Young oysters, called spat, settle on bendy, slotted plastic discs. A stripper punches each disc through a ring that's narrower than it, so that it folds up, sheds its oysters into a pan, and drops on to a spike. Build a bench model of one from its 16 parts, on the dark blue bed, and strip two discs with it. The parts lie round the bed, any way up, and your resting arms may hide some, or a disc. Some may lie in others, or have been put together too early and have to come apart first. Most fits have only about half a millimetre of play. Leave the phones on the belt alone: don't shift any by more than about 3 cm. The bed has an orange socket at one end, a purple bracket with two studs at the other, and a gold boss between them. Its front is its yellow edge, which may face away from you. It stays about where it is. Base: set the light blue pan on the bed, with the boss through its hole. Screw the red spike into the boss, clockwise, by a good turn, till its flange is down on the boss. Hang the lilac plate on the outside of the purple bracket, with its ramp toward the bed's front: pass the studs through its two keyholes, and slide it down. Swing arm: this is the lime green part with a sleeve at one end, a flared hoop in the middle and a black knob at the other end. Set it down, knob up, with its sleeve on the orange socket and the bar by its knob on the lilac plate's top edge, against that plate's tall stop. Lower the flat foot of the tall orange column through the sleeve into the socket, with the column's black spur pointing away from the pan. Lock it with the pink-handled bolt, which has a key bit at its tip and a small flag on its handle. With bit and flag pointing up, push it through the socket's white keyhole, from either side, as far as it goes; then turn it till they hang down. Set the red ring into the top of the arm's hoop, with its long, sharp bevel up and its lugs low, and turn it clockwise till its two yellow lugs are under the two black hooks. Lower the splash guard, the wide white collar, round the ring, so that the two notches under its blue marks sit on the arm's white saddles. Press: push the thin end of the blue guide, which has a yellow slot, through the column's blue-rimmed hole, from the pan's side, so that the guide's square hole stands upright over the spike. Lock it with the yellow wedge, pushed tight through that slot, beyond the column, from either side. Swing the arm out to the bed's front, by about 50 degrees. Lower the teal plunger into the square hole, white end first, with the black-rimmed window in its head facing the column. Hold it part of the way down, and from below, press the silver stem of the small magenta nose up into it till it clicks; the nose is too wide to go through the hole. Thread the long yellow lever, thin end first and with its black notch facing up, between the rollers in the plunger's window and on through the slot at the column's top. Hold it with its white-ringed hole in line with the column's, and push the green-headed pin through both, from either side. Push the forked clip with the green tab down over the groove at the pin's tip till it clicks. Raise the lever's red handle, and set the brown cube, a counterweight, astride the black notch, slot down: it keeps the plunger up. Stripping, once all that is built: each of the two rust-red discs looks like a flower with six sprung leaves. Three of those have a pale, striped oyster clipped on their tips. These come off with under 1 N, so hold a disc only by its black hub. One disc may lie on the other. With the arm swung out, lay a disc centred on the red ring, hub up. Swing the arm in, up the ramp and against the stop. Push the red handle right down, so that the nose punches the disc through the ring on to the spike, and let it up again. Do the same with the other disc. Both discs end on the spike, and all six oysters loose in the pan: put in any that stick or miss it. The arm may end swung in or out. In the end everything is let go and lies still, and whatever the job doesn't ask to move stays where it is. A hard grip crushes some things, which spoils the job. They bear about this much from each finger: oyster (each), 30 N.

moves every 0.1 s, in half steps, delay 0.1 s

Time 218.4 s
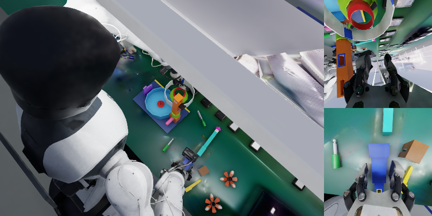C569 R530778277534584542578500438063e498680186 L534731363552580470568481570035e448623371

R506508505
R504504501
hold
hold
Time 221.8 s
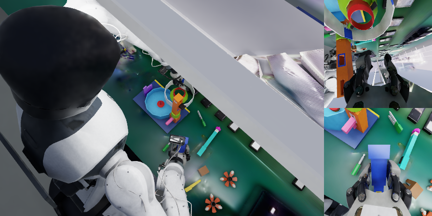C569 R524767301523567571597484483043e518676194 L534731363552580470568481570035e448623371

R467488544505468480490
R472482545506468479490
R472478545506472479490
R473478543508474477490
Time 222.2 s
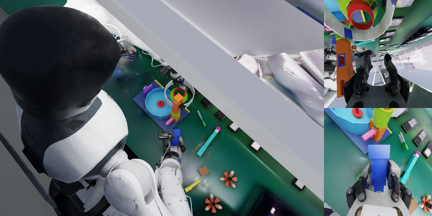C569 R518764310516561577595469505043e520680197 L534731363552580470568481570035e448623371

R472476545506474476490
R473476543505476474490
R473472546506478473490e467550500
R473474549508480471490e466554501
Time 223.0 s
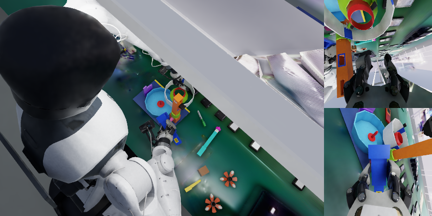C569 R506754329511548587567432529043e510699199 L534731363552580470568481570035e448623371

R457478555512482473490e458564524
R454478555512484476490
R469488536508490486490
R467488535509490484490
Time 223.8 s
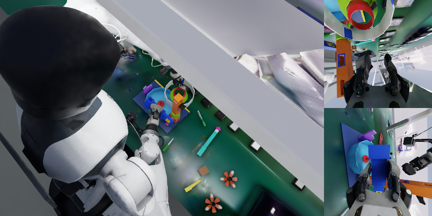C569 R491747346508531595535410526043e501716209 L534731363552580470568481570035e448623371

R469484539512494484490e471532528
R483480542512500481490e468532531
R492476550516504474490
R505468556520510472490
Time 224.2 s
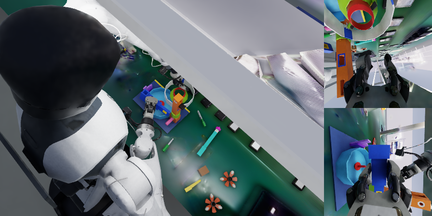C569 R487742356511518598519403516043e496723216 L534731363552580470568481570035e448623371

R523468552519514474490
R525476537512514481490
R521484522508510488490e525508532
R513488512505506491490e536502526
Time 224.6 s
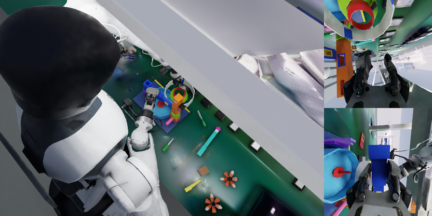C569 R492736363523506597506400505043e494728224 L534731363552580470568481570035e448623371

R509492511503504491490
R507492510503504494490
R507494507503504497490e525498518
R509494508503504497490e535496519
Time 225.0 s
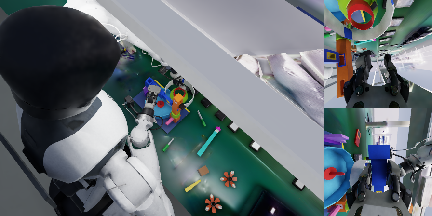C569 R494735365526503596502400503043e498728228 L534731363552580470568481570035e448623371

R506494508503502494490
R507494507503502494490
R504498504
Re514498508
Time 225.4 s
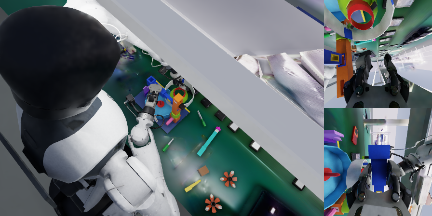C569 R496734366528501596499400501043e502728230 L534731363552580470568481570035e448623371

Re513498507
hold
hold
hold
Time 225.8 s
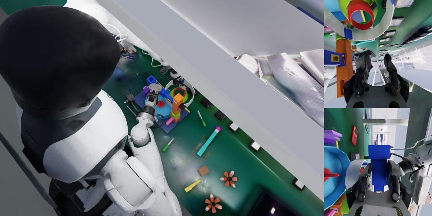C569 R496734366528501596499400501043e504727231 L534731363552580470568481570035e448623371

R497500497
R494498495500498503490
R496498496
Re513496501
Re513496504
hold
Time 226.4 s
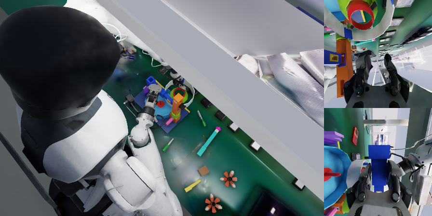C569 R495734365527501596500400501043e504727231 L534731363552580470568481570035e448623371

hold
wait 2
R503500497
R505500494
R508500491
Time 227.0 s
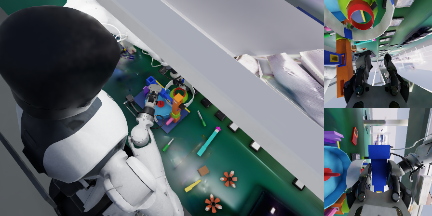C569 R495733365527501596500400501043e505726230 L534731363552580470568481570035e448623371

R510500490
R507502493
R505502494e517492499
R507500493e518490498
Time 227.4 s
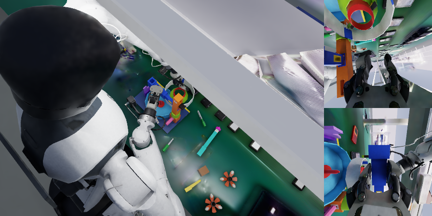C569 R497734363527501596500400501043e507725229 L534731363552580470568481570035e448623371

R505498494
R507500493
R508500491
R507500493
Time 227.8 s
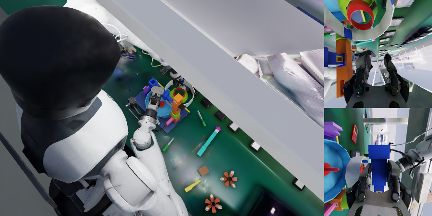C569 R498733362527501596500400501043e509724228 L534731363552580470568481570035e448623371

R503500497
hold
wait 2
R507500496
R511500491
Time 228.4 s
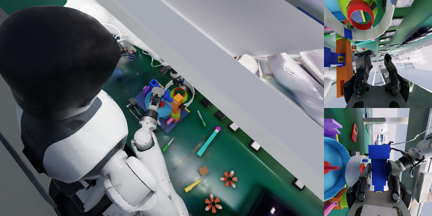C569 R499733361527501596500400501043e510723227 L534731363552580470568481570035e448623371

R512500490
R510500490
R508500491
R510500493
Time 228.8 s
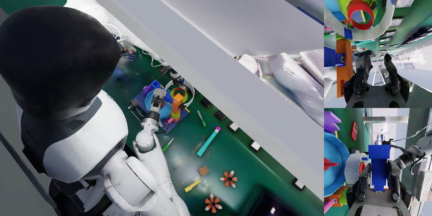C569 R501733359527501596500400501043e511721225 L534731363552580470568481570035e448623371

R510500493
R508500491
R505500494
hold
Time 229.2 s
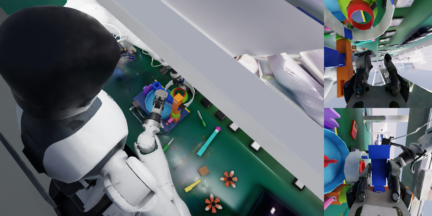C569 R503733358527501596500400501043e512720224 L534731363552580470568481570035e448623371

hold
hold
R508500494
R514500488
R515500487
